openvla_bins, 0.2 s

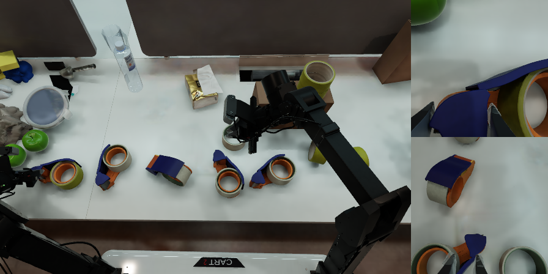R 71 -11 729, -67 30 68, 12 -86 50, 16. L -559 115 859, 25 -18 95, 97 -5 -26, 40. Camera 852, -3 -48 -88

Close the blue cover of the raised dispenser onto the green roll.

128 128 128 128 128 128 44 128 128 128 128 128 128 0
